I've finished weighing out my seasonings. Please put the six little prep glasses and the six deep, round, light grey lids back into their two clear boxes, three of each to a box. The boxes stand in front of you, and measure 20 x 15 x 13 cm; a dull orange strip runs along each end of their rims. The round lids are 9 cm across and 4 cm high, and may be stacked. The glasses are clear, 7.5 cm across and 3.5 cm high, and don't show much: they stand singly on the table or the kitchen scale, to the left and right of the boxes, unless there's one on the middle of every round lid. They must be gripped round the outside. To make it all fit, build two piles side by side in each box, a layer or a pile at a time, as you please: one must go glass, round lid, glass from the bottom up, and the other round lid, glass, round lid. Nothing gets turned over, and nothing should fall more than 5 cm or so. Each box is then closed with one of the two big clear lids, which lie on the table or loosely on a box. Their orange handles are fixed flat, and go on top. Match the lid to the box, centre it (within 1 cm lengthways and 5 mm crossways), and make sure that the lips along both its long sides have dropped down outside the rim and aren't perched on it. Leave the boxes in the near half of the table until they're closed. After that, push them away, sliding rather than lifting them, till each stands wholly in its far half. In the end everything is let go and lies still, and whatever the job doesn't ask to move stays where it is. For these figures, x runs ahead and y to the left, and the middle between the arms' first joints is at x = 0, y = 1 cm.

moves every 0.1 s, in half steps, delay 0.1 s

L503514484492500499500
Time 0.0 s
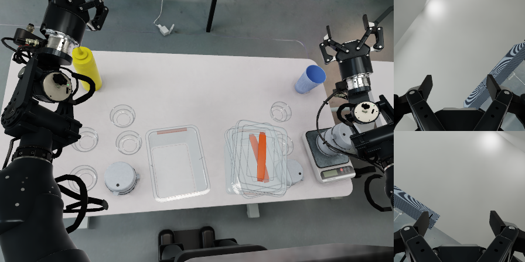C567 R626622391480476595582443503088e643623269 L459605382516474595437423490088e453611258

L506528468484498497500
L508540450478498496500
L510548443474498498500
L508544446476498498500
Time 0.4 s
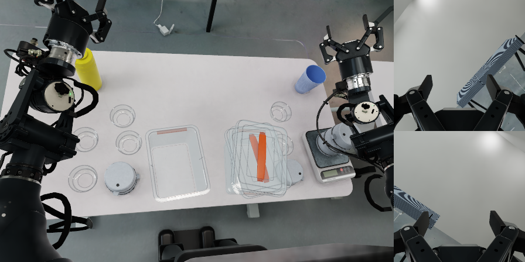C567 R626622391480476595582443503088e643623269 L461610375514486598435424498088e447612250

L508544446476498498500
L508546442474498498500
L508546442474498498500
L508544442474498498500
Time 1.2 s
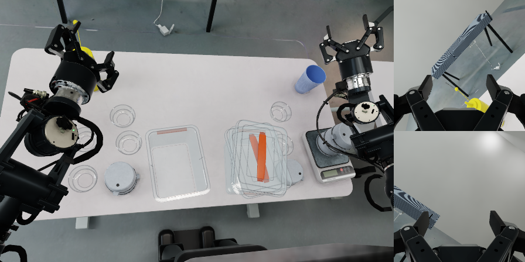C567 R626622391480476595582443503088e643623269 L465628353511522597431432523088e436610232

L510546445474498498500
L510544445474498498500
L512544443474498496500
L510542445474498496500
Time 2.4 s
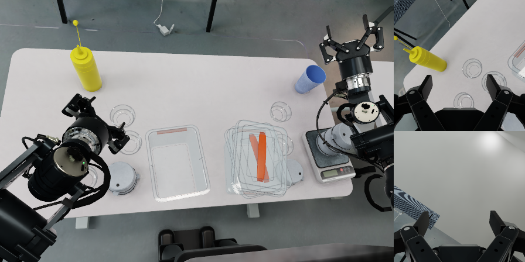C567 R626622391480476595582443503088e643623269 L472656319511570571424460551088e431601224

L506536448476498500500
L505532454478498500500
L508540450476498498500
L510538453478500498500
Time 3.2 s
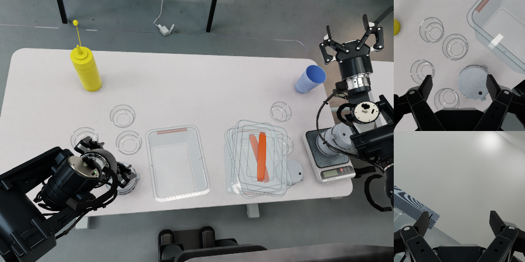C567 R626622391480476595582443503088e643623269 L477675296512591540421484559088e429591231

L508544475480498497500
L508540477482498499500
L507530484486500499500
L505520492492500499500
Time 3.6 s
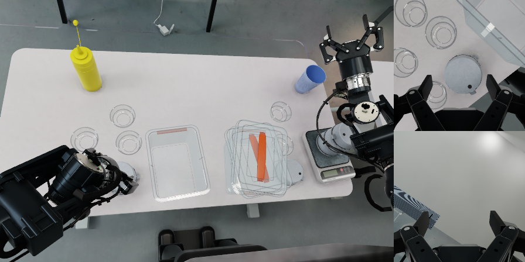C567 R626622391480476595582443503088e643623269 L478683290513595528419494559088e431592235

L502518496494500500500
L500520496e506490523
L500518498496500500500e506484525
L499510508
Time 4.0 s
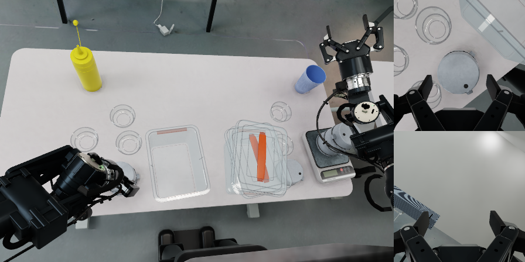C567 R626622391480476595582443503088e643623269 L478688288513596523419497559088e432592239

L503510508498500498500
L502516500
L500516500e508488523
L502510498e507486521
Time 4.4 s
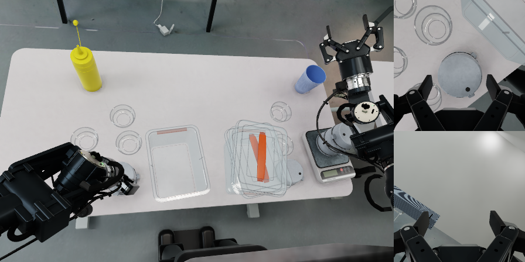C567 R626622391480476595582443503088e643623269 L478690288514597521419499559088e433591241

L499496508
L501496508
hold
hold
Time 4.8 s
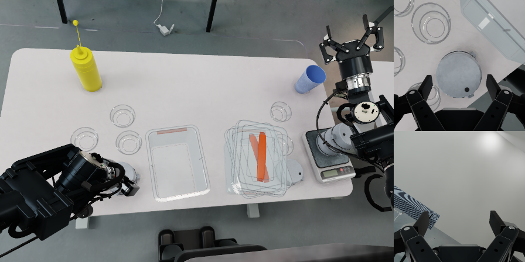C567 R626622391480476595582443503088e643623269 L478691288514597521419499559088e434590243

L502518500
L500536500
L500538494
L502528494e510504521
L502514496498500500485e509496519
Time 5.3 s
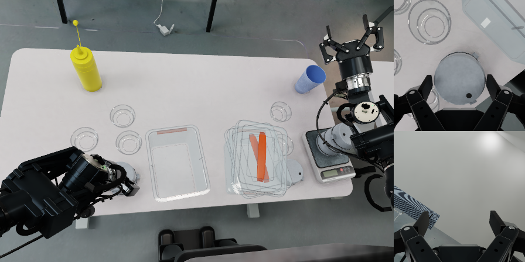C567 R626622391480476595582443503088e643623269 L478696288514597522419499559088e435592245

L500502504500500502485
L502498504500500500490
L500500500500500500494
L500500500500500500493
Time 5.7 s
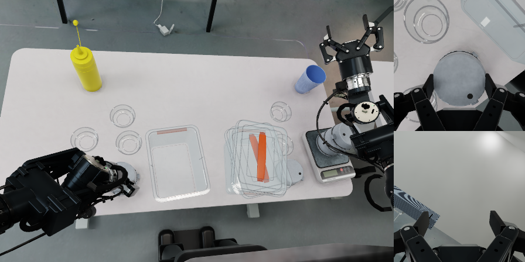C567 R626622391480476595582443503088e643623269 L479697288514597521419499559080e435591246

L500500500500500500493
L500480500500500500504
L500460500
L500428504500498500490
L498406504
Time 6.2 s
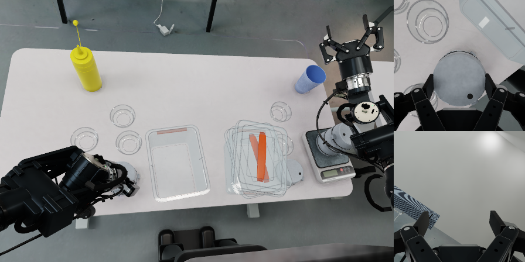C567 R626622391480476595582443503088e643623269 L479692288514597520419500558080e435588246

L523402520504498500504e500436504
L544406529e512444525
L561432541
L567462541504500500500
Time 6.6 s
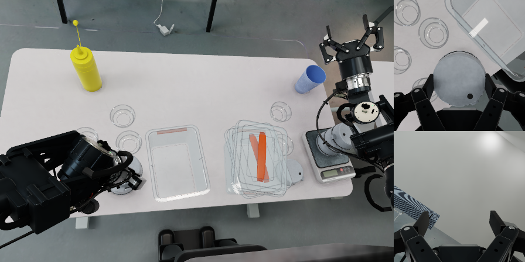C567 R626622391480476595582443503088e643623269 L484675290513597521417499556080e435579247

L570478531
L545486521e533478545
L545494521e539474547
L554494532
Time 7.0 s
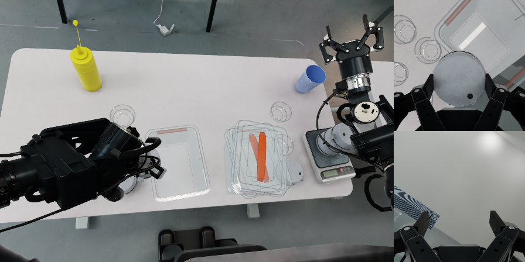C567 R626622391480476595582443503088e643623269 L496671296513597521417499555080e442577257

L571494537502500500500
L547498521
L543498519e546476535
L543500521e553470536
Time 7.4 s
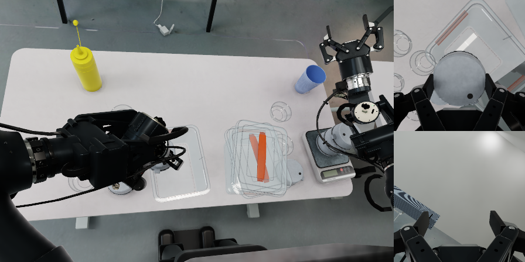C567 R626622391480476595582443503088e643623269 L505671300513597521416500555080e450576265

L546494527
L539496519502500500500
L529498514
L523500512e539474517
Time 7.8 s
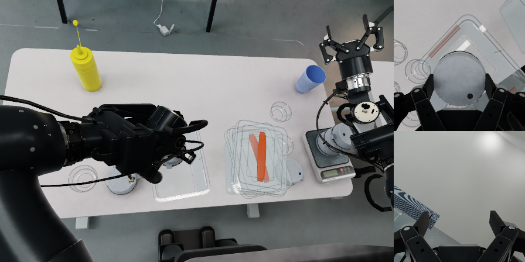C567 R626622391480476595582443503088e643623269 L513670304513597521416499554080e458573270

L519502509e541468515
L515498513
L517500511
L514504507
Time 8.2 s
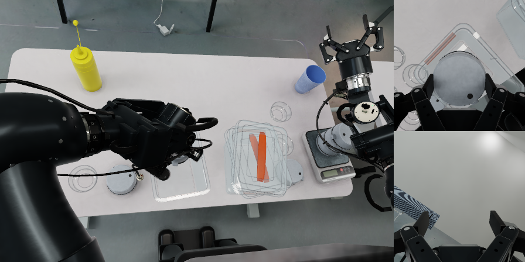C567 R626622391480476595582443503088e643623269 L517671306513597522416499554080e464569273

L514504505e527486508
L512502505e527482508
L508498507
L504498504
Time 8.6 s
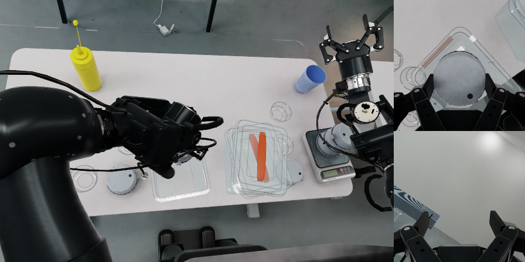C567 R626622391480476595582443503088e643623269 L519671307513597521416499555080e468568274

hold
hold
L498520500
L498542502
L498564496
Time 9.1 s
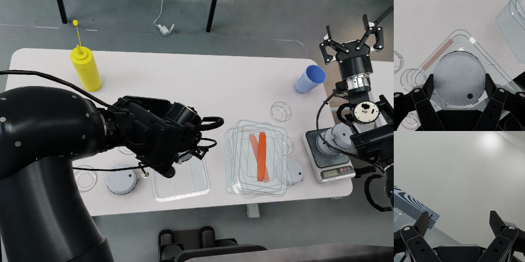C567 R626622391480476595582443503088e643623269 L519673308513597522416499555080e469569275

L498574496
L498564494
L500564494
L502570496
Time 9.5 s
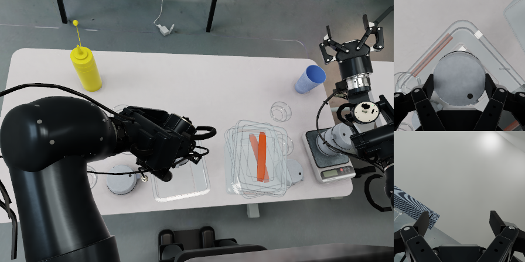C567 R626622391480476595582443503088e643623269 L519686308513597522416499555080e471578277

L501564492
L501556492
L500554496
L500542496e500542494
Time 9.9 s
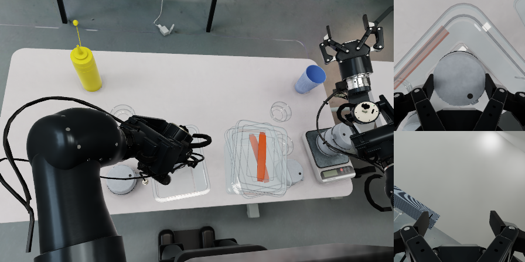C567 R626622391480476595582443503088e643623269 L519698308513597522416499555080e474587277

L502526494e496530494
L500512496498498500514
L498504498500498500508
L500500500500498500506
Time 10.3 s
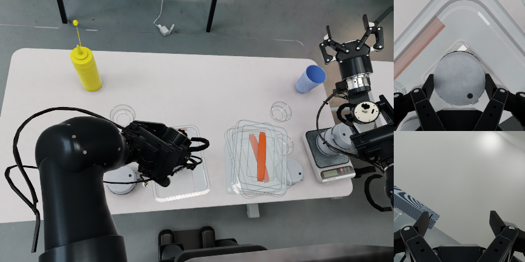C567 R626622391480476595582443503088e643623269 L519702307513597522416499554083e474592277

hold
hold
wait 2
L500482498
L500462500
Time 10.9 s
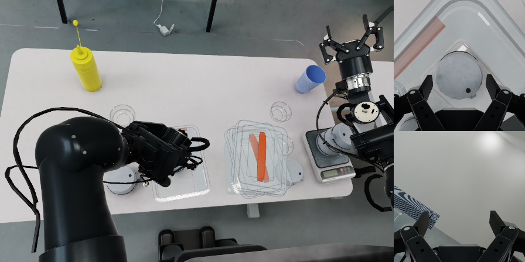C567 R626622391480476595582443503088e643623269 L519702307512597522416499554087e474591277

L500430504
L498410504
L492398503502514498500
L484394503502528500500
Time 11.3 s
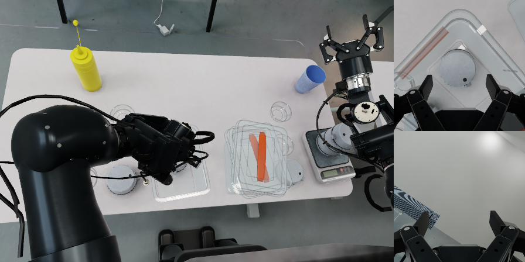C567 R626622391480476595582443503088e643623269 L519688306513597520417500555087e470582276

L458428499504526500500
L438462491504522498500
L425486478500518500500
L427490481500516500500e462464469
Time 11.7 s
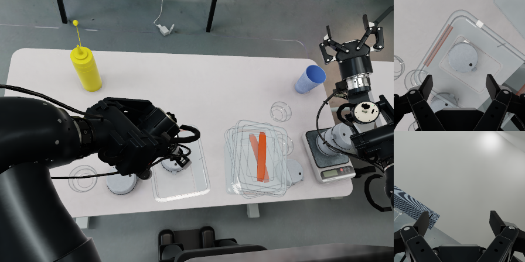C567 R626622391480476595582443503088e643623269 L510676304517597519429499570087e461570271

L427496481500518500500e468468472
L429496485500518502500
L429500483500516500500
L429502481500518498500
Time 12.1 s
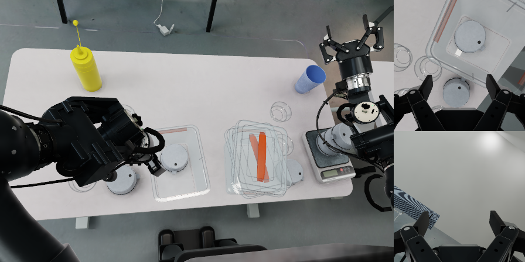C567 R626622391480476595582443503088e643623269 L496676300519597516440499580087e453565265

L429504479500518500500
L429506483502518500500
L429508481500518500500
L429510481500516500500
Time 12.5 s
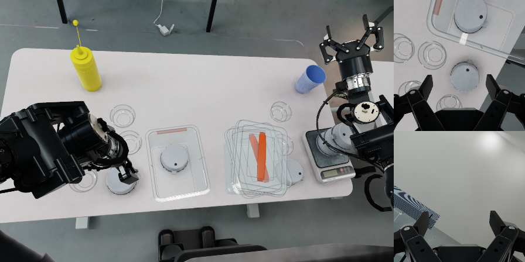C567 R626622391480476595582443503088e643623269 L482677295522597513453499588087e447564259

L431516481500516500500
L429520479500518500500
L431522479500518500500
L435530479500518500500
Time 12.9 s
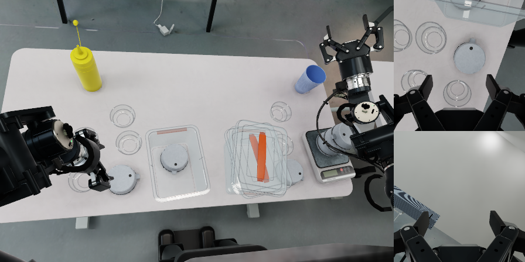C567 R626622391480476595582443503088e643623269 L469680292523597510466498594087e443565256

L437540479498518500500
L439544477498518500500
L453548481498518502500
L469548484498514502500
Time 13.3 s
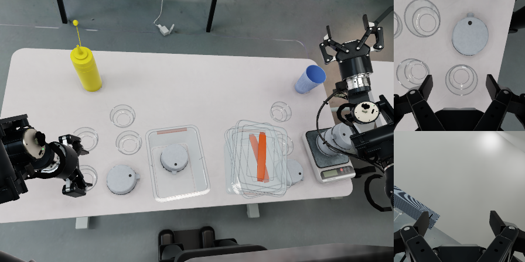C567 R626622391480476595582443503088e643623269 L456688289525597507479498598087e442570255

L481544489498514500500
L485536491498512500500
L489526491498508500500
L494522494498506500500
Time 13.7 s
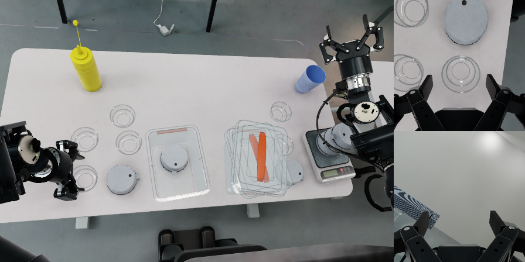C567 R626622391480476595582443503088e643623269 L452695287525597505487498599087e442577258

L498520496
L502518498500504498500
L502516498500506498500
L500516498e513512513
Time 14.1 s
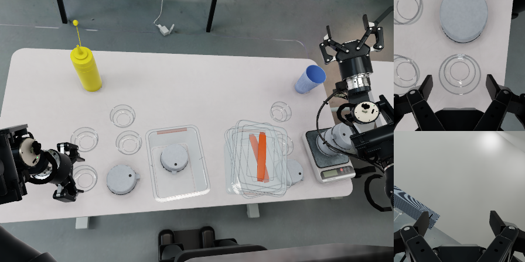C567 R626622391480476595582443503088e643623269 L451699287525597504490499600087e443581259

L500516498500504500500e515512515
L500514498
L502506498
hold
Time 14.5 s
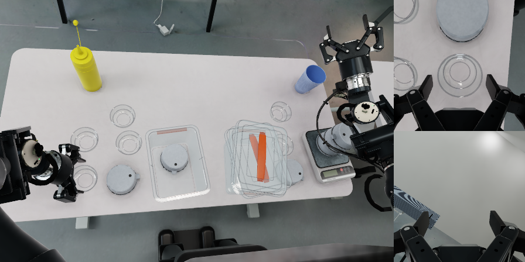C567 R626622391480476595582443503088e643623269 L451702287525597503492499600087e445583261

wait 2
L502512498
L502526498
L502532498
L502532498
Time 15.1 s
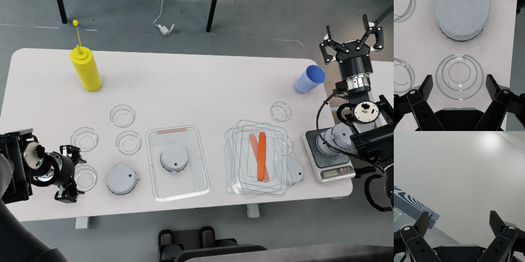C567 R626622391480476595582443503088e643623269 L451705286525597503492499600087e446586261

L502524500
L504516498
L502508500500502500485
L502504500500502500485
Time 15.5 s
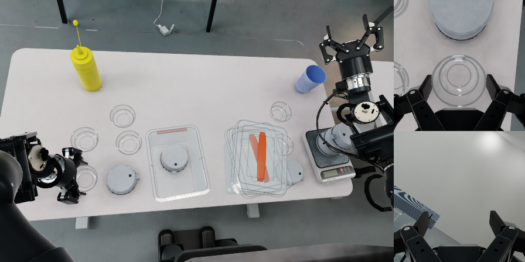C567 R626622391480476595582443503088e643623269 L451709286525597503493499600085e447590262

L502500500500500500490
L502500500500500500494
L502500500500500500494
L500500500500500500494
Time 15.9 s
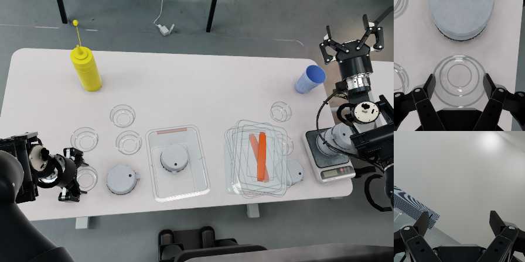C567 R626622391480476595582443503088e643623269 L451709286525597503493499600079e447589262

L500480500500502500504
L502458500500504500500
L510426505500512500500
L520404505502520500500
L543398511504524500500
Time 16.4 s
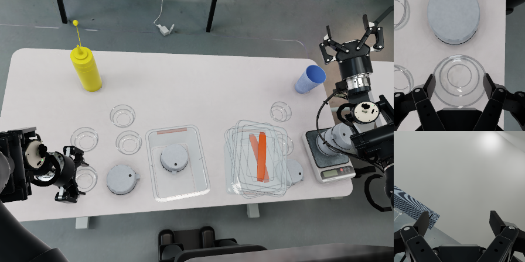C567 R626622391480476595582443503088e643623269 L453699285525597500500500600079e446581262

L561402511502524500500
L585416512502526498500
L593428511504526498500
L590450507502524498500e547450519
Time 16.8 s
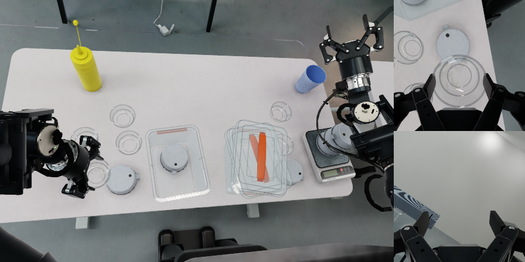C567 R626622391480476595582443503088e643623269 L466682286525597496518500598079e448565261

L580466506502520500500e550464526
L572474503500520502500
L548482502500512500500
L548488502500512500500
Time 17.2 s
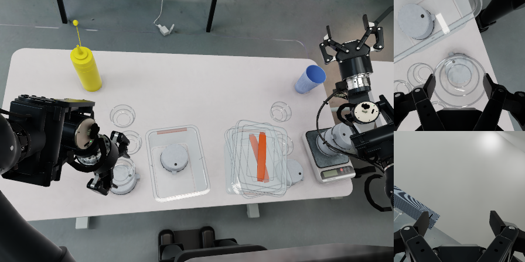C567 R626622391480476595582443503088e643623269 L481676286524597493530499595079e457558265

L560488500500514500500
L576484502500518498500
L546490499500512500500e545486517
L548494500500512500500e551488518
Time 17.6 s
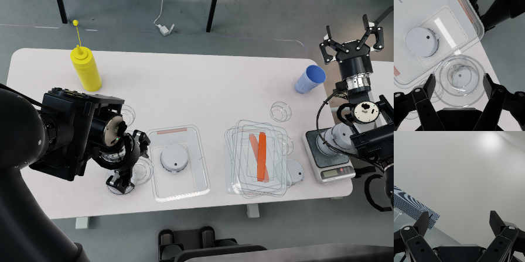C567 R626622391480476595582443503088e643623269 L493673287524597491539499592079e463556268

L560494500500516502500
L576492502500520500500
L548496500500514500500
L544498501502512500500
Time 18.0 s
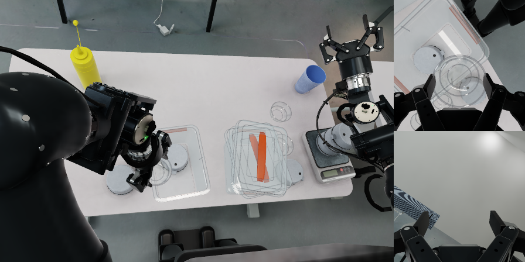C567 R626622391480476595582443503088e643623269 L505672286523597488548499588079e472555271

L548498502502510502500
L552496502500512500500e551496510
L538498501500510500500e546498507
L528500502502508502500
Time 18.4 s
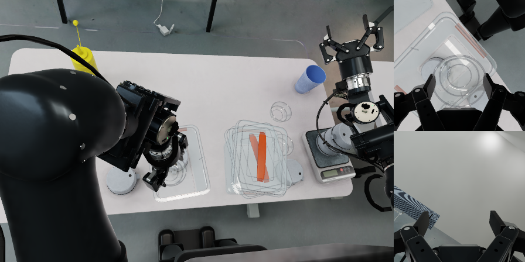C567 R626622391480476595582443503088e643623269 L514672286522597487554499584079e479555273

L526500502500506500500
L522502504
L518502501500504500500
L516502499
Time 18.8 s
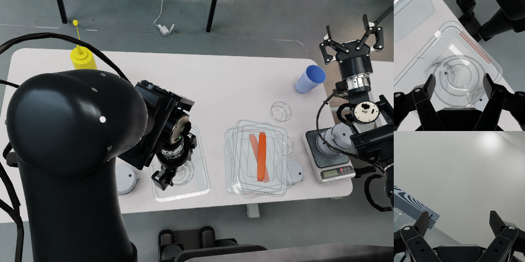C567 R626622391480476595582443503088e643623269 L518672287522597486557499582079e484555274

L516502501500504500500
L514502501
L514504499500504500500
L508502499
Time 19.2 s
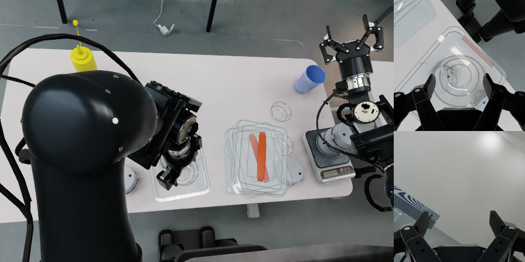C567 R626622391480476595582443503088e643623269 L521673287521597486559499581079e486556274

hold
hold
hold
L500520502
L500540502
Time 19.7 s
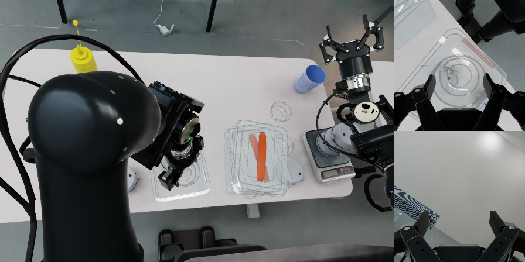C567 R626622391480476595582443503088e643623269 L522673287521597486560499580079e487558275

L498562500
L498572498
L500560494e491558513
L500560494e485562511
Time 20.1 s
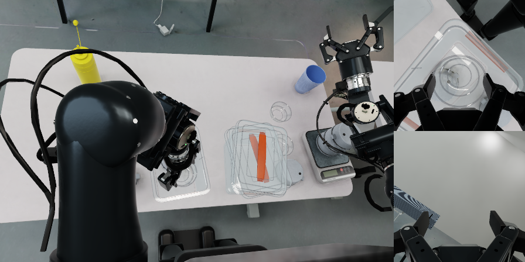C567 R626622391480476595582443503088e643623269 L522685287520597486560498580079e488567278

L500568498
L498562496
L501554492
L502552496
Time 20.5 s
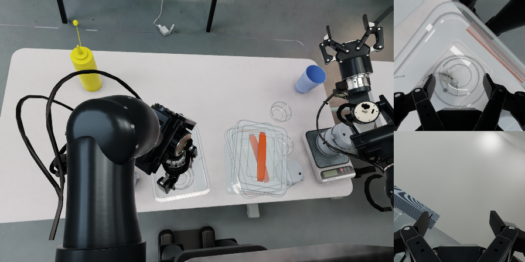C567 R626622391480476595582443503088e643623269 L522696287521597486560499580079e487578280

L500538496e486546499
L502524496e480532499
L500510500500496498514
L498504500500498500509
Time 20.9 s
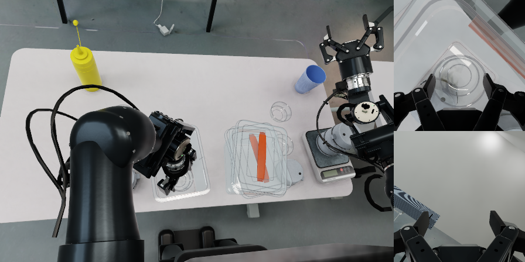C567 R626622391480476595582443503088e643623269 L522703287521597486560499580079e486585279

L498500500500500500507
hold
hold
hold
